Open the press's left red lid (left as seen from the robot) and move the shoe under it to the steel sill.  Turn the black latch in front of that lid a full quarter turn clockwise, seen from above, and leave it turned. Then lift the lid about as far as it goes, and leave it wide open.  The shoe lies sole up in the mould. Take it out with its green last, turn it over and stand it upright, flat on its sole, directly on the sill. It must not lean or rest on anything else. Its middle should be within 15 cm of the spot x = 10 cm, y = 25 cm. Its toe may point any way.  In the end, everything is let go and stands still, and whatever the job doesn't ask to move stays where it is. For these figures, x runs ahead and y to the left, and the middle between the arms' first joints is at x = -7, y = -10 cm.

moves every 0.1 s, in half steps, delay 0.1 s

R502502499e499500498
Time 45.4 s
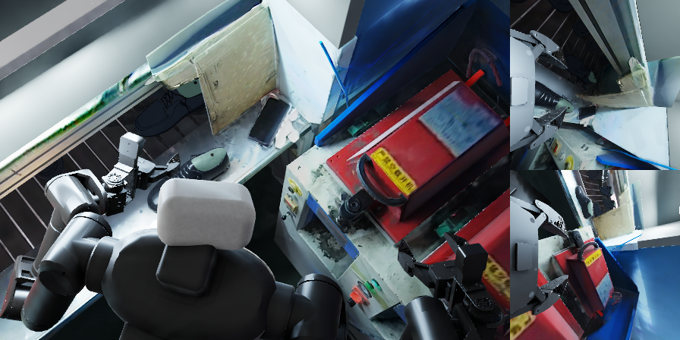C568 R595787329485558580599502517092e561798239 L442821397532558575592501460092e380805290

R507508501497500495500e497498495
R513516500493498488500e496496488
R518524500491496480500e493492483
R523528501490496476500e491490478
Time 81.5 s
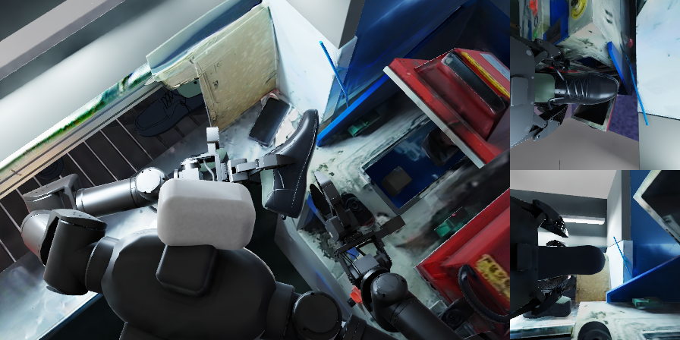C568 R537788364453496588500600504093e597745244 L530795371599499515499400498082e382798339

R526496498499506498500 L503486496
R509510500 L503486496
R509514500 L502486495
R509514500 L503486496
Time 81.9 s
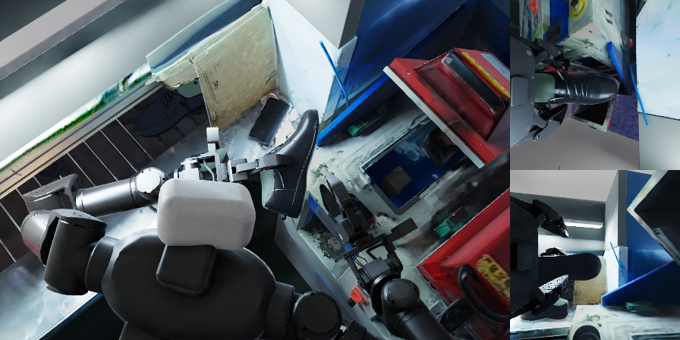C568 R540786364454495589501600505093e594743237 L530795371599499515499400498082e382798339

R509514500 L503488496
R509514500 L501490497
R509514500 L501490497
R509514500 L501490497
R509512500 L501490497
R504508500 L501490497
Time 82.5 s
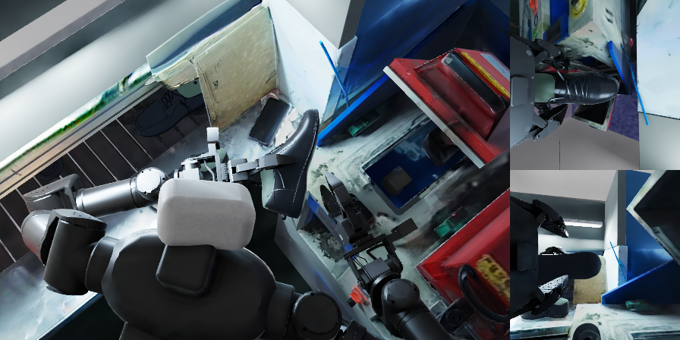C568 R540787364455496589501600504093e594743237 L530795371599499515499400498082e382798339

R503506501 L501490497
R502506499 L501492497
R500504500 L501496497
L500498500
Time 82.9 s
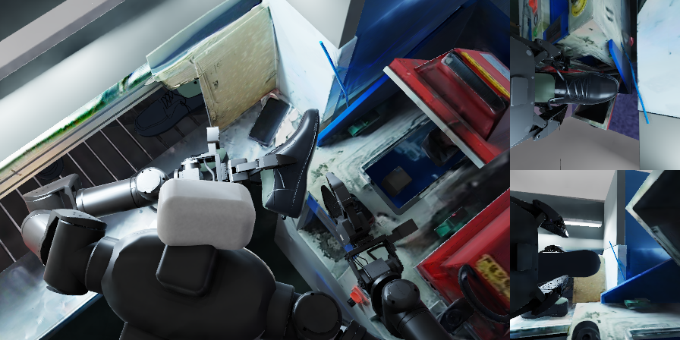C568 R540787364455497589501600504093e594743237 L530794370599498515498400498082e382798339

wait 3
L498498501502500499490e500500500
L496490502504498495490e501504493
L492482506508496494490e500510482
L486472508510494490490e499516469
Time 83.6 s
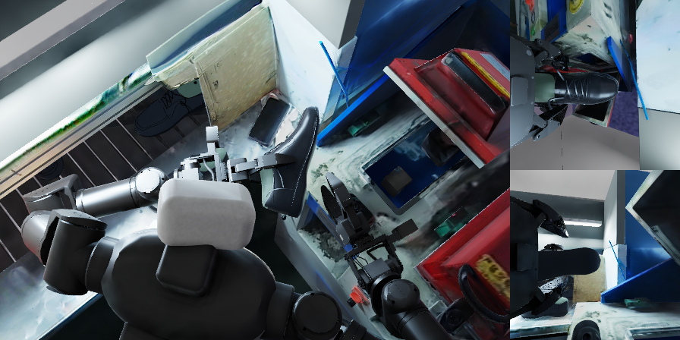C568 R540787364455497589501600504093e594743237 L529792371599495515496400494082e382799337

L479464511515490485490e496520459
L472462515517486484490e495522448
L461466516520484487490e495522439
L451468519525482487490e492522430
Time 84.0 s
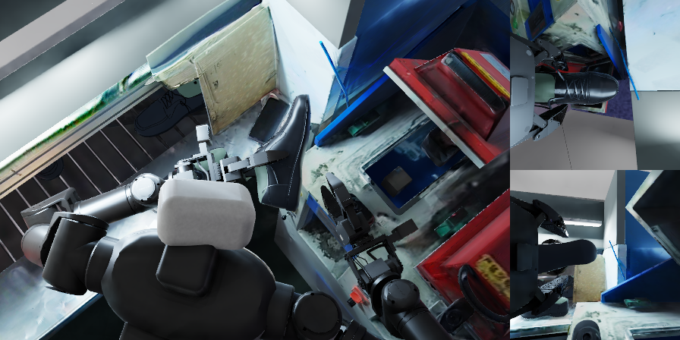C568 R540787364455497589501600504093e594743237 L524784374596482522487403479082e381803328

L441476525527478490490e489518420
L431490528527474495490e489514411
L421504526528472501490e485506404
L413522524530472509490e483498396
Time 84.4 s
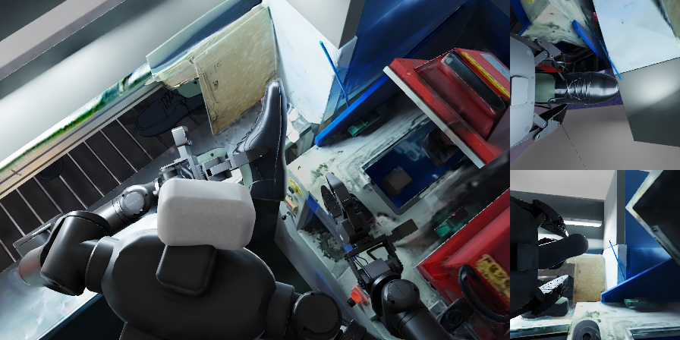C568 R540787364455497589501600504093e594743237 L510780378591472532489411455082e379805311

L406540518530472518490e482488389
L399560515527472526490e481478388
L393580507525474534490e480466386
L385596497523476542490e480454386
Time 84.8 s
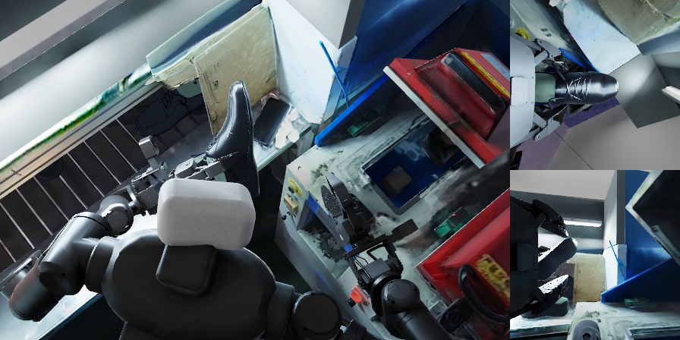C568 R540787364455497589501600504093e594743237 L491792381588480542514425435082e376801289

L377610486518480551490e481442388
L369620475513486559490e482430394
L356626463510490565490e484422402
L345624451504494568490e485412408
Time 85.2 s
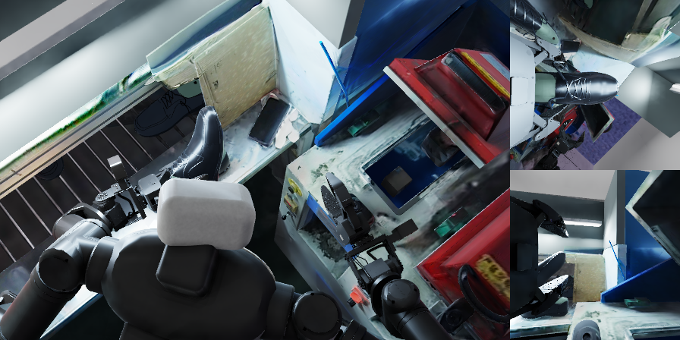C568 R540787364455497589501600504093e594743237 L464817375586512550548448429082e373788268

L336618438498498569490e488406418
L328606428495500571490e492402430
L325588421489504569490e495400439
L324568417487506566490e497402452
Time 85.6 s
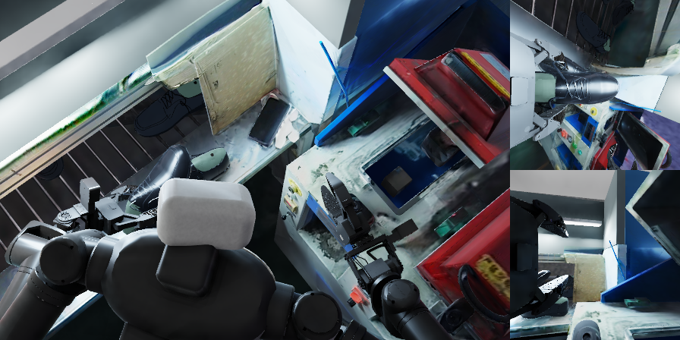C568 R540787364455497589501600504093e594743237 L429840360569555546566476429082e371770253

L328548419486508564490e499404460
L340530420485508558490e500410470
L356512429486508550490e502420478
L377502439486506542490e503432485
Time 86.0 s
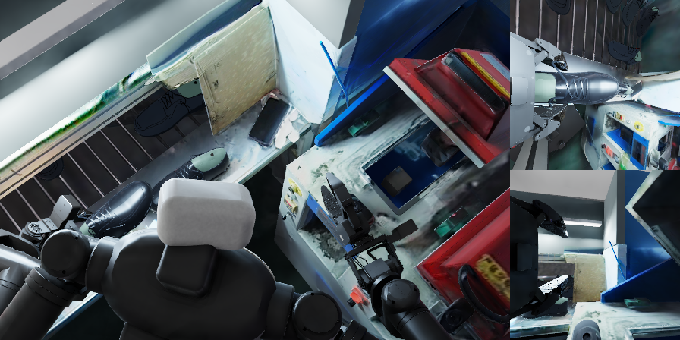C568 R540787364455497589501600504093e594743237 L396847344542584535567497426082e371753246

L400496451488506533490e502444492
L425494465492504527490e502458495
L456496480495502516490e501474497
L485498492498502505490e498488501
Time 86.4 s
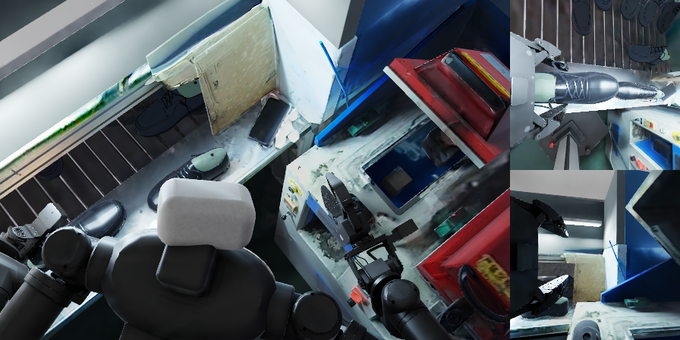C568 R540787364455497589501600504093e594743237 L381846337527592528565504424082e372745244

L495502498
L496502500
L494502501
L493502499
L495504498
L495504498
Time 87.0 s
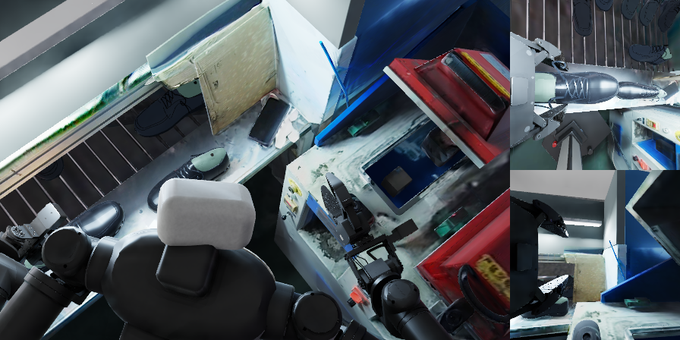C568 R540787364455497589501600504093e594743237 L381846337528592528564504424082e371744245

L493504499
L493504499
L493534499
L493564499
L496578497
L499554498
